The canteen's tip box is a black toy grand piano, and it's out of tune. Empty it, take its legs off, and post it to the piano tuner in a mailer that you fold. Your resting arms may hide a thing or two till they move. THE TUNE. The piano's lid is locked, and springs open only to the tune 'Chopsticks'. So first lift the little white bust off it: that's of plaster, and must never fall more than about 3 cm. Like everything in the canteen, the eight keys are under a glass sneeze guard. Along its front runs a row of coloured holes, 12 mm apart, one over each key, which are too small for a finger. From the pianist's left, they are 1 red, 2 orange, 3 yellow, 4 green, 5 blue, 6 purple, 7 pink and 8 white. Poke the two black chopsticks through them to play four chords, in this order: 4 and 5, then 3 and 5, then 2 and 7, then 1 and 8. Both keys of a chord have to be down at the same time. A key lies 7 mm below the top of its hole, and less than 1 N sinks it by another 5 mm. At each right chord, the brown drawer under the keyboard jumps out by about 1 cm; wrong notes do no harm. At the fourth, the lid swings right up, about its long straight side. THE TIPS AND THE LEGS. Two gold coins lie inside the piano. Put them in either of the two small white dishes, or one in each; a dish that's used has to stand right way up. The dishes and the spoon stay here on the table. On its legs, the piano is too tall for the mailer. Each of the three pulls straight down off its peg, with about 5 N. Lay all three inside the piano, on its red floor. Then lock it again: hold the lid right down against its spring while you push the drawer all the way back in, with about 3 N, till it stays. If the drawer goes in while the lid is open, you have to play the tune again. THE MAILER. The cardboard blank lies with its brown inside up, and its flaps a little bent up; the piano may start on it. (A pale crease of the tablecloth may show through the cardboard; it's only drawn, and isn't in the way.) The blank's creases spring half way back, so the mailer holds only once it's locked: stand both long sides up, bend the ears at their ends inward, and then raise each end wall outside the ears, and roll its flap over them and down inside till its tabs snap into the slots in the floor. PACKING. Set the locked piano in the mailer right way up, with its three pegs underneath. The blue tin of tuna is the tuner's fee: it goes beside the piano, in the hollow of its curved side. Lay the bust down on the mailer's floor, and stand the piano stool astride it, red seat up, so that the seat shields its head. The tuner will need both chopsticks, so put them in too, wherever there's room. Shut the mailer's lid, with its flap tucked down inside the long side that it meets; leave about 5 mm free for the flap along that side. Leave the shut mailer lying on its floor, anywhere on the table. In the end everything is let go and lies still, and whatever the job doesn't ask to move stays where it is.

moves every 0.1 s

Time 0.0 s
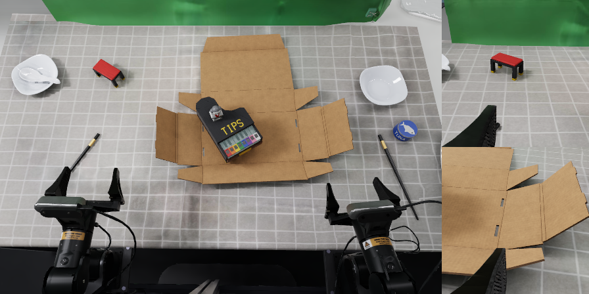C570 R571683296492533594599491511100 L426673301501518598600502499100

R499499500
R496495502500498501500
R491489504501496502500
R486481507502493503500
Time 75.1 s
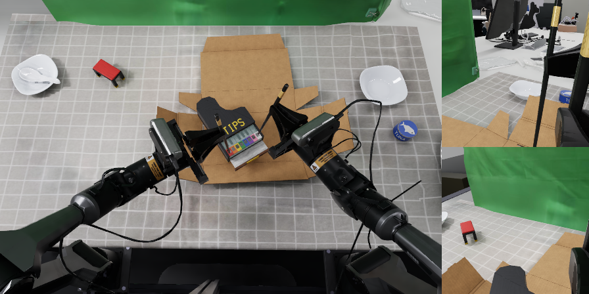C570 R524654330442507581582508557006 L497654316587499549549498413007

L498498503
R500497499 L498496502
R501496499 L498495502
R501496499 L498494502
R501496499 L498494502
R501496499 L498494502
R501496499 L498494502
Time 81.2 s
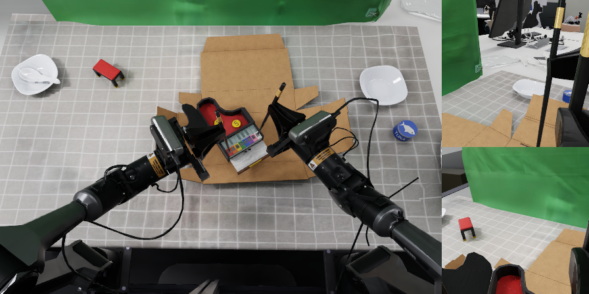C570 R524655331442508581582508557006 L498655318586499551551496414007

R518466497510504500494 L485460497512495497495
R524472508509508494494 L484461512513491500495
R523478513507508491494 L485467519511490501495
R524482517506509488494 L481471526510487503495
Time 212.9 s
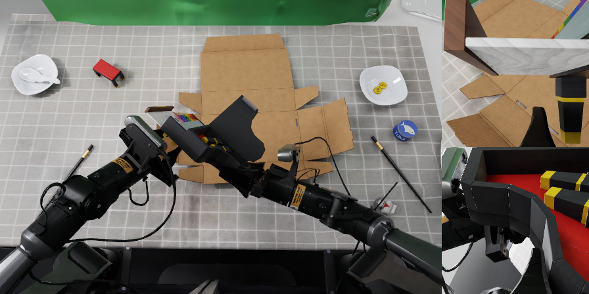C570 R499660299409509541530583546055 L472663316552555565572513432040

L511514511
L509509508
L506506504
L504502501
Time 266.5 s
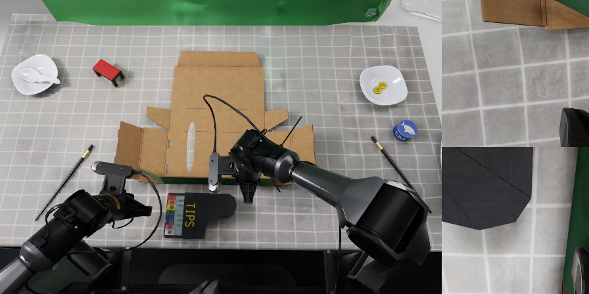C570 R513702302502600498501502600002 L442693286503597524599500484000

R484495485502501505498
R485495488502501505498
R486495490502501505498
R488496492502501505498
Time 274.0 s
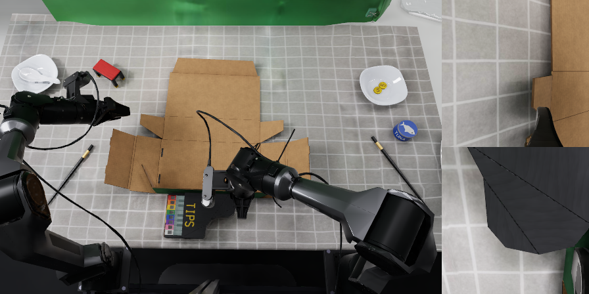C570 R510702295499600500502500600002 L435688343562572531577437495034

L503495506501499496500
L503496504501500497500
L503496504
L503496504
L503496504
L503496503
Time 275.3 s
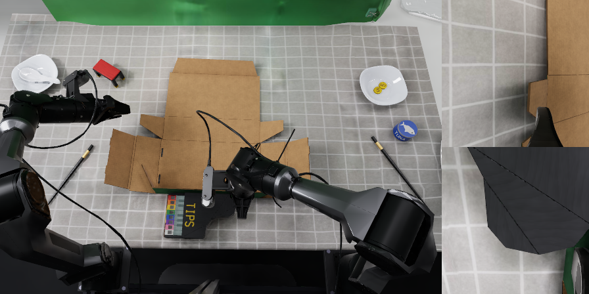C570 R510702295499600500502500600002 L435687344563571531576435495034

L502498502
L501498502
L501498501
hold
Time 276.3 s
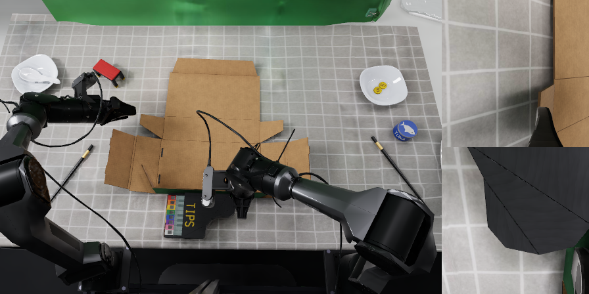C570 R510702295499600500502500600002 L438694346567569528572431495034

L514534508500502499500
L516529505
L518524501
L520514498
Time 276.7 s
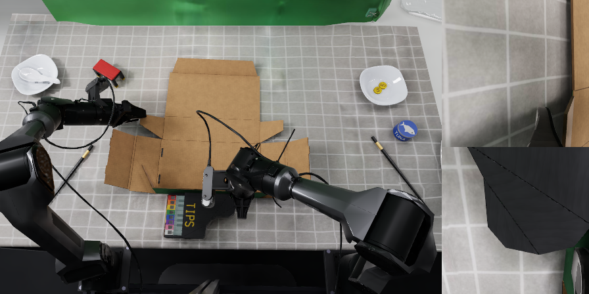C570 R510702295499600500502500600002 L442702348568568527571430494034

L521508498
L519501496496503508500
L516497495492506514500
L514493495489507519500
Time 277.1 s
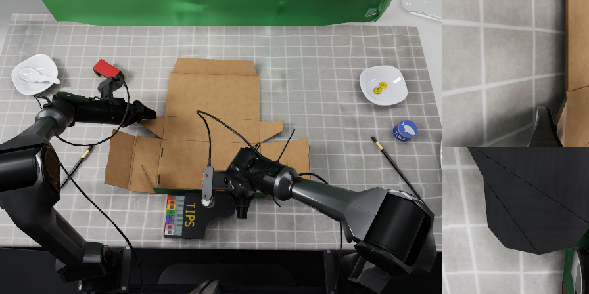C570 R510702295499600500502500600002 L449703347564574521576436494034

L512492495489507521500
L513493494488507521500
L514494493487507521500
L514495492486506521500
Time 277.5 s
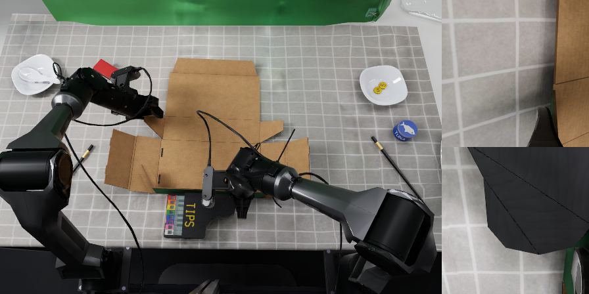C570 R510702295499600500502500600002 L452700347550587508587451494034

L514499492485505521500
L507502494490502519500
L500504495495500518500
L495505497498499517500
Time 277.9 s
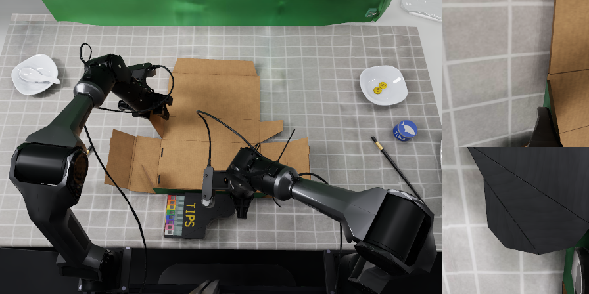C570 R510702295499600500502500600002 L456699345529596495595471495034

L493504499500498517500
L494503500500498512466
L496502500501499507466
L498501500501500504481
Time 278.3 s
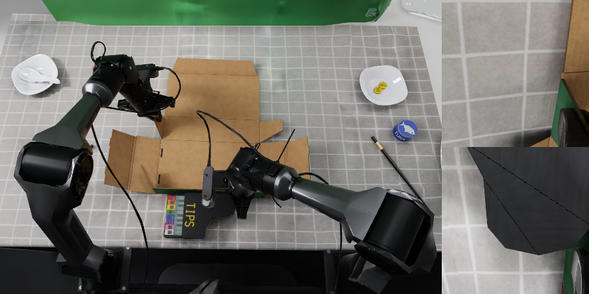C570 R509702295498600500502500600002 L454700345519598495598481496003

hold
hold
hold
L499499498507501498498
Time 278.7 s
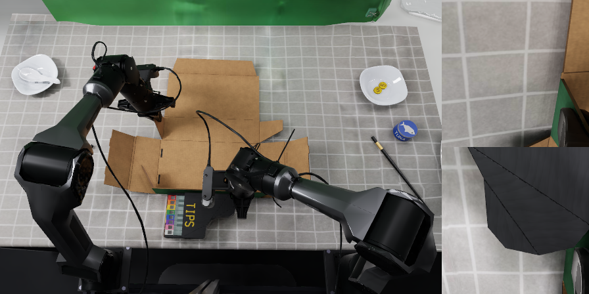C570 R509702295498600500502500600002 L454700345518598495598482496003

L497496495514501493498
L496494493520502491498
L497494492522503490498
L498494490523503492498
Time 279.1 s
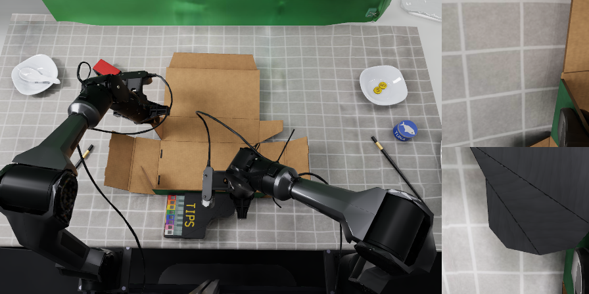C570 R509702294499600500501500600002 L453698342527595515596475490003

L498495489524503495498
L498496488525501498498
L498497488525500500498
L499498487524498503498
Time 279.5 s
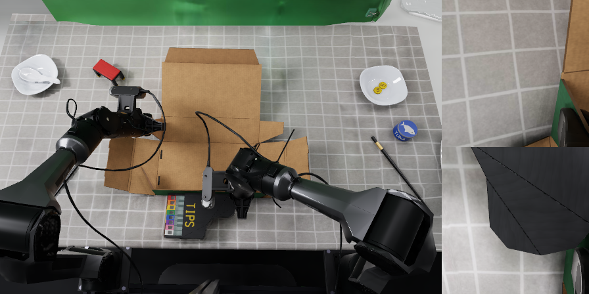C570 R509702294499600500501500600002 L453697339530588537595474483003

L500499487523496504498
L501499487522495506498
L501500487521494506498
L501501487520493506498
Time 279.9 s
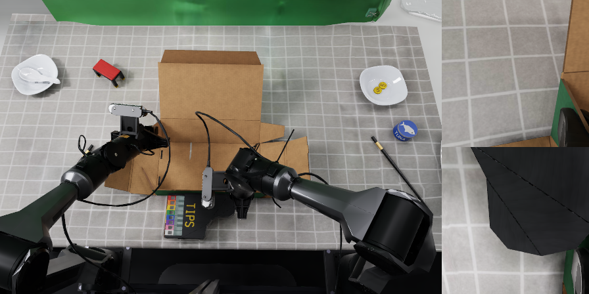C570 R509702294499600500501500600002 L453696334522575563597486482003

L501501488519492506498
L501502488517492505498
L500502489515492505498
L499502490512493504498
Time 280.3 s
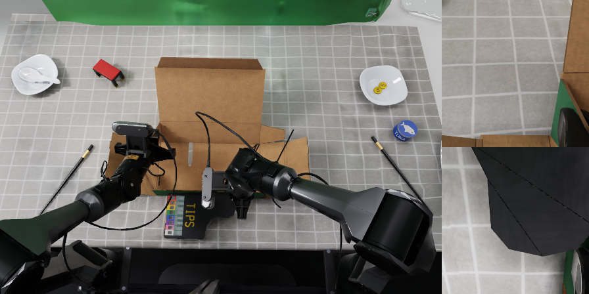C570 R509702294499600500501500600002 L454696331513562578599494488003

L499503491511493504498
L499504491511493503498
L499504492511493503498
L498503494507495502498
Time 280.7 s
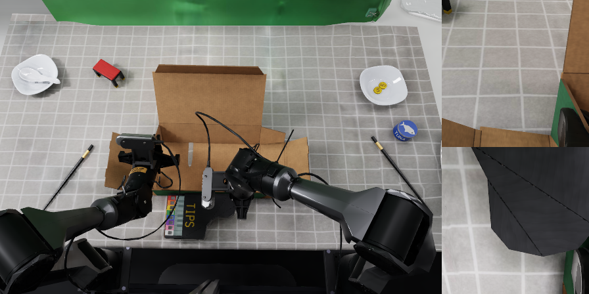C570 R509702294499600500501500600002 L455697329506551586600498494003

L497503496503497501498
L497503497
L497503497
L497503498
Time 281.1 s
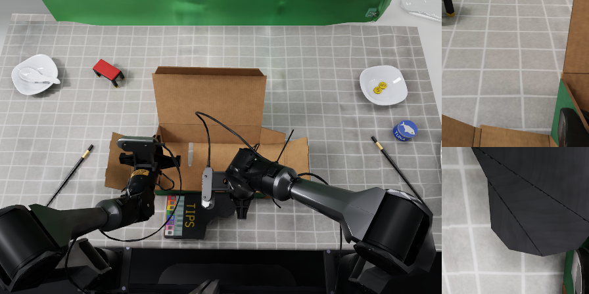C570 R509702294499600500501500600002 L455697329505550587600499495003

L497503498
L497503498
L497503498
L497503498
L497503498
L497502498
L497502498
L497503498
R500500500500499500518 L497501498
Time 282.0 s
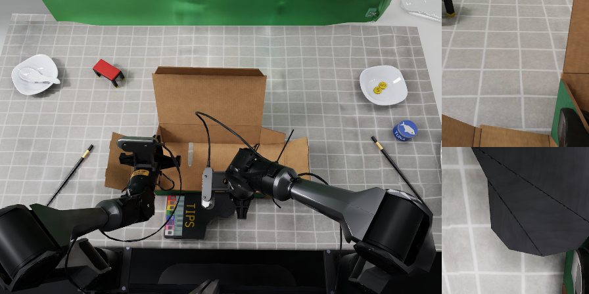C570 R509702294499600500501500600002 L455697329504550587600499495003

R500500500500499500518 L497499498
R505485500500499500512 L497499498
R511471498 L498499498
R511469498
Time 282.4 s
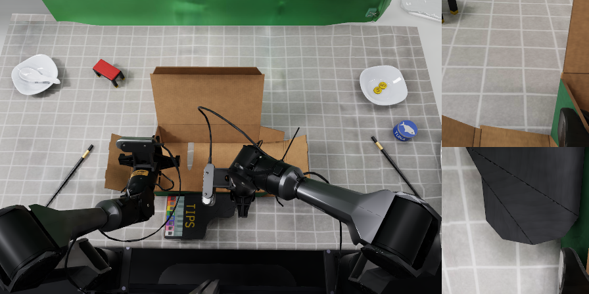C570 R510697295496600502503499600019 L455697328504550586600498497003

R518473507501499499538
R523478517503498500538
R522482520503497500523
R523490525505496500505
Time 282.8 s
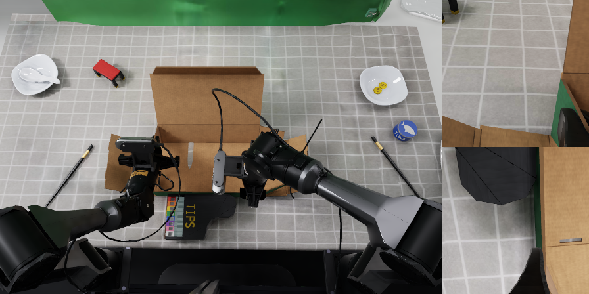C570 R515690301493600505505496600056 L454697328503550586600498497003

R524496529506496500500
R525499535508496500500
R520502526506496500500
R520502526507496500500
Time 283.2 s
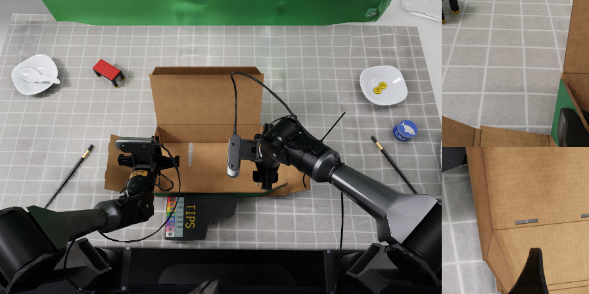C570 R522689311491599512504488599057 L454697328503550586600498497003

R521502529507496501500
R524502535508496501500
R519502526506496500500
R518504525506496500500
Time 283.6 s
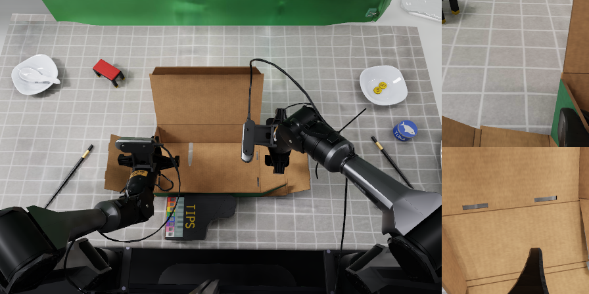C570 R528689322488597521504480598057 L454697328503550586600498497003

R519506528506496501500
R522508533507496501500
R516522522505496500500
R508537510501497499500
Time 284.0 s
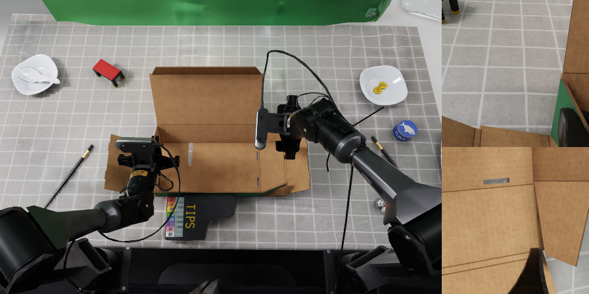C570 R534692332485594529503471596057 L454697328503550586600499497003

R503546500499497499500
R501548497498498499500
R499530491496504501500
R497513485494511504500
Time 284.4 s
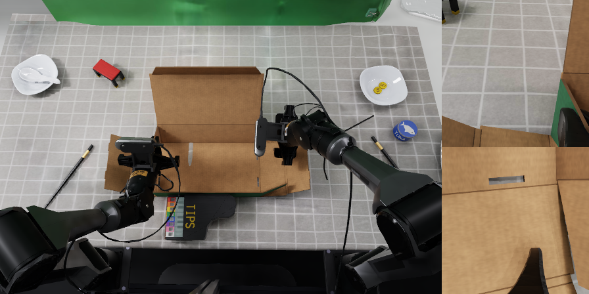C570 R535703332484594529506472596057 L454697328503550586600499497003

R494502483492517506500
R492498482491519507500
R490496482491520507500
R490495483491520507500
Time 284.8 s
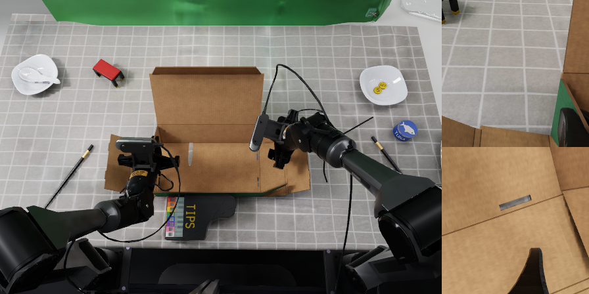C570 R532702328482595526530480593057 L454697328503550586600499497003

R489495485491520507500
R489495486491520507500
R490495489491520507492
R490495492491520507492
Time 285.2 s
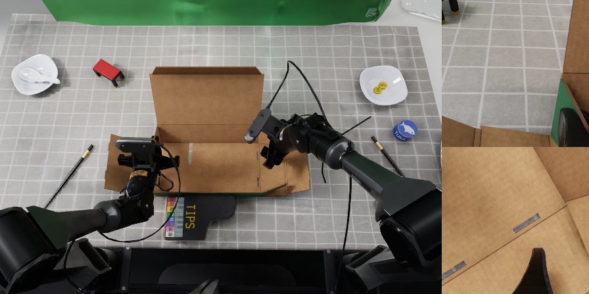C570 R529701326480595525554490584052 L454696328503550586600499497003

R491495494491520507487
R491495495490519508490
R492496496491519508486
R493497496491519508491
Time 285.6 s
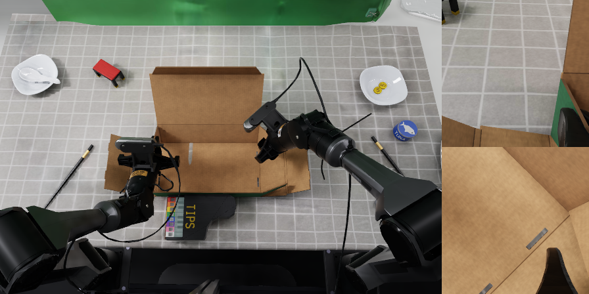C570 R527699326476594523572502569034 L454696328503550586600499497003

R496499498491520507487
R497499499491520507491
R499500499491520507488
R500502499490520507491
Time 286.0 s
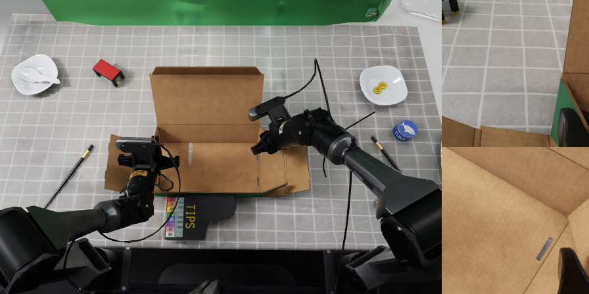C570 R526698326473594523585512552020 L454696328503550586600499497003

R502504497493513505480
R503507496495506502483
R505509494496500500500
R504509494497499499500
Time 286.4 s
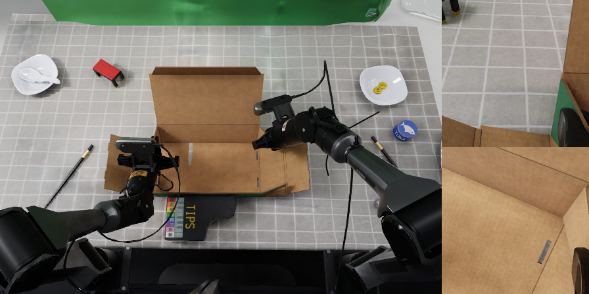C570 R527698327471593522590518541002 L454697328503550586600499497003

R503509493497499499500
R503509493497499499500
R503509493497499499498
R503509493497499498498
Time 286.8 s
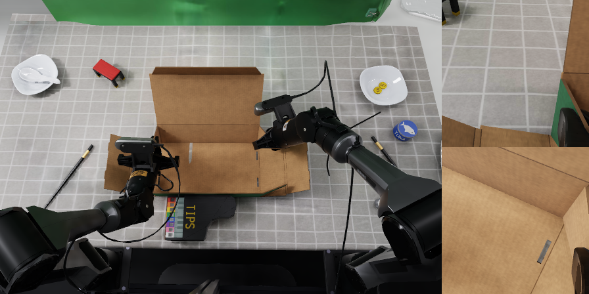C570 R527698327470593522589519541002 L454696328503550586600499497003

R502508494497500498498
R502508493497500498498
R502508493497500498498
R502508493497500499498
R502508493497500499498
R502509493497500498498
R502509493497500498498
R502509493497500498498
R502508493497500498498
R502508493497500499498
R502509493497500499498
R502509493497500498498 L500501500500501500529
R502509494497500498498 L500501500500501500529
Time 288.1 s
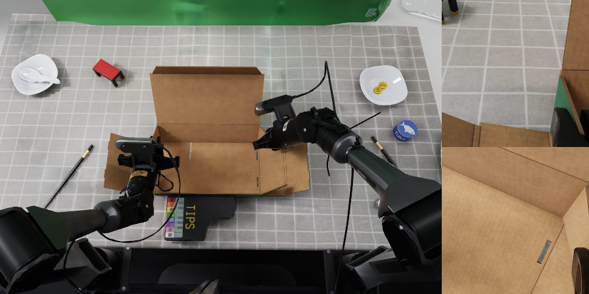C570 R527698327470593523590519540002 L455697328504551586600499496019

R502508493497499498498 L500500500500500499519
R502508493497498498498 L499498501
R502508493497498498498 L499498502
R502508493497498498498 L499498502
R502509493497498498498 L499498502
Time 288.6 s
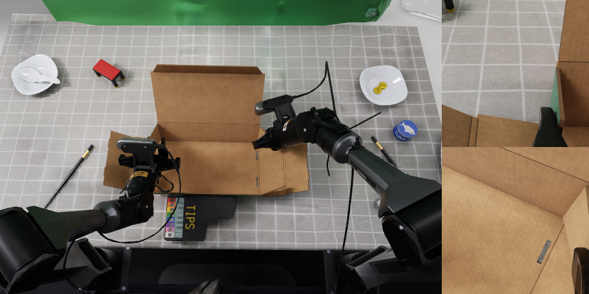C570 R527698327470593523590519540002 L455697327505551586600500495030

R502509493497498498498 L493489501501498499535
R502508493497498498498 L487480501501498499535
R501505494502499499498 L481483492498495500520
R500501496507499499498 L478491485494490499500
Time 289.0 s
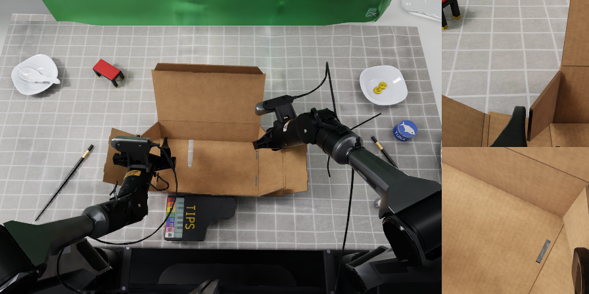C570 R527698327470592524590519540002 L453693327505552586600500494064

R500501496506498499498 L483498487495491499500
R499502493508498499498 L485502485494491499500
R499503490511497499498 L488501485495492499500
R498503489512497499498 L488501485495492500500
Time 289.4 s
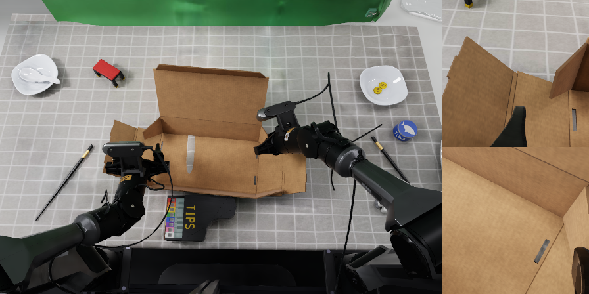C570 R528698326470589534590514540002 L448694321497559581600500503064

R498503490511497499498 L488501487495492500500
R497503490511497499498 L490499493498494500500
R497504489511497499498 L493497497500495500500
R497503490510497499498 L495496500501496499500
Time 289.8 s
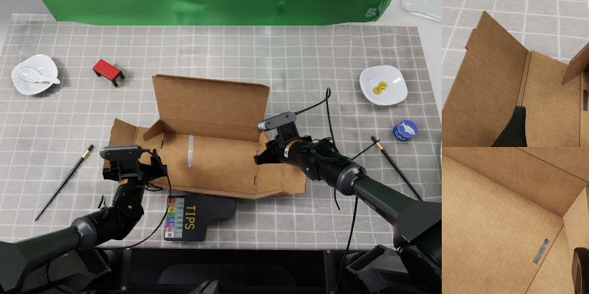C570 R528699324471585544590509542002 L446695318494562578600501507064

R497503491509497499498 L496496501502497499500
R497503491508497498498 L496496502502497499500
R497503492506498499498 L496496502502497499500
R498503493506497499498 L496496502502497499500
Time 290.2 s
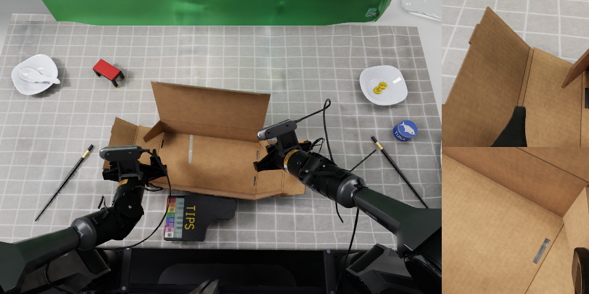C570 R528700323472580553591505542002 L446695318493562578600501507064

R498503494505497498498 L496496502502497499500
R498503494504498498498 L496496502502497499500
R498502495503498498498 L496496502502497499500
R498501495502498499498 L496496502502497500500
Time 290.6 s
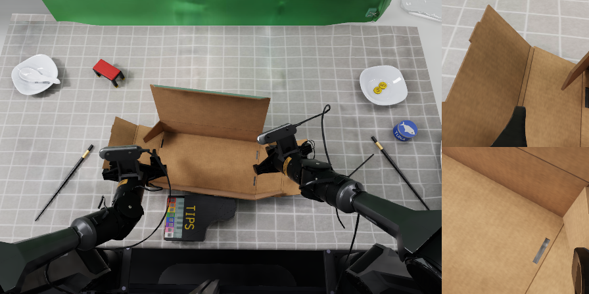C570 R528700322472578556591503542002 L446695318493562578600501508064

R499501496501497498498 L497496501502498500500
R498501496500497499498 L498497501
R498501496501497498498 L499498501
R498501497501497498498 L499498500
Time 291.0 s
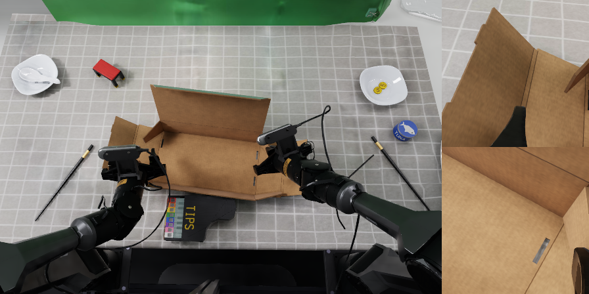C570 R528700322472578556591503542002 L445694318492562578600501509064

R498501497501497499498 L499498500
R499501497500497498498
R499501496500497498498
R499501496500497498498
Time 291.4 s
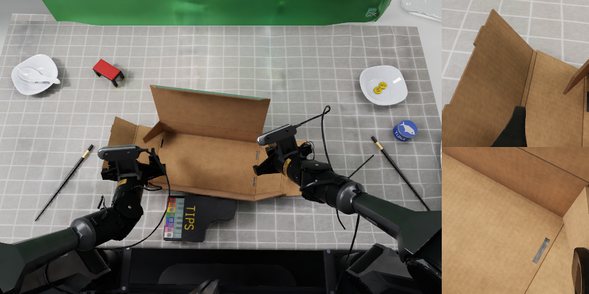C570 R528700322471578556591503542002 L445694318492561579600501509064

R499501497
R499501498
R499501498501498498498
R499501498501497498498
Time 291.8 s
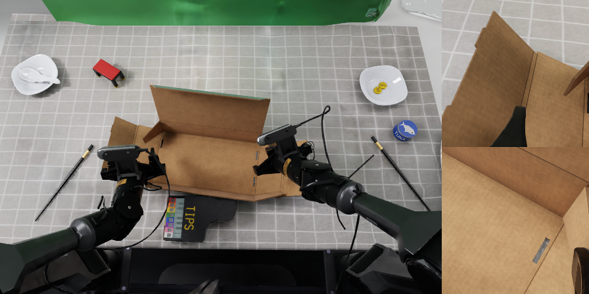C570 R528700322471578556591503542002 L445694318492561579600501509064

R499501498
R499501497501498498498
R499501497
R499501497
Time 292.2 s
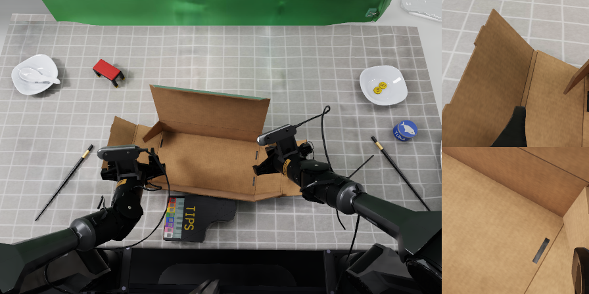C570 R527700322471577557591503542002 L445694318492561579600501509064

R499501497500497498498
R500502497500498498498
R500502497500497498498
R499501498501497498498
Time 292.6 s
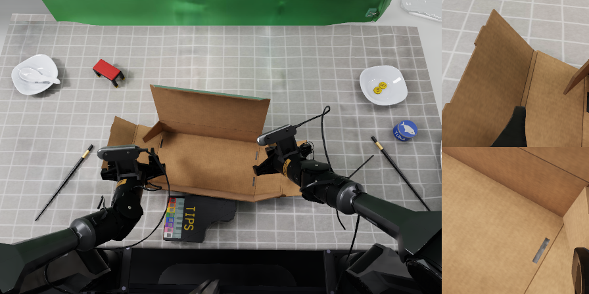C570 R527700322471578556591503542002 L445694318492561579600501509064

R499501498501497498498
R499501496500496498498
R499501495500494497498
R498501494500493497498
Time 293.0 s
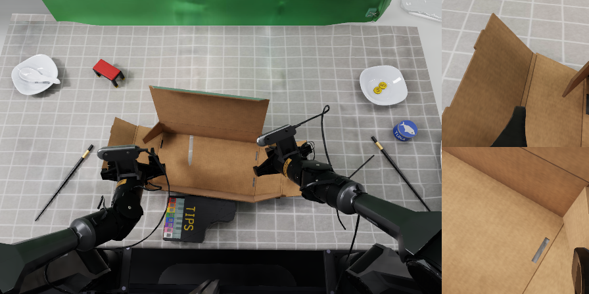C570 R528700322471578556590502544002 L445694318492561579600501509064

R498501494501492497498
R498501494501492497498
R499501494501492497498
R499501494501493497498
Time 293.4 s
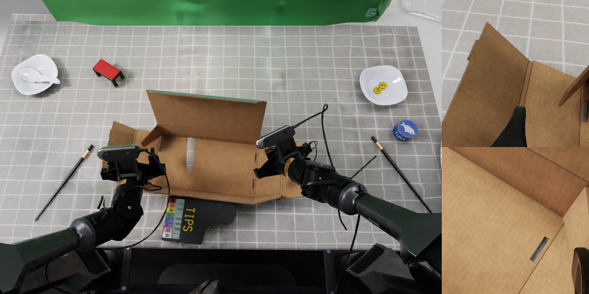C570 R527700321469578554587501549002 L445694318492561579600501509064

R499502495500495497498
R500502496500496498498
R500502497501496498498
R500502497501496497498
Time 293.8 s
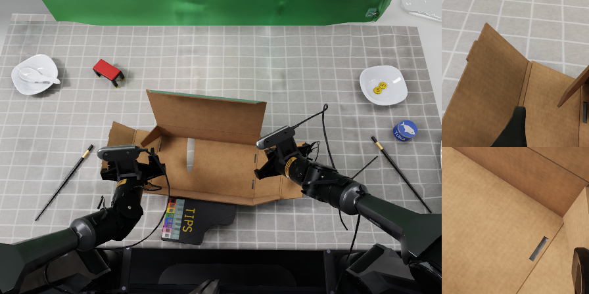C570 R527700320468578554587501549002 L445694318492561579600501509064

R500502497501497497498
R500502497500497498498
R500502497500497497498
R500502496501497497498
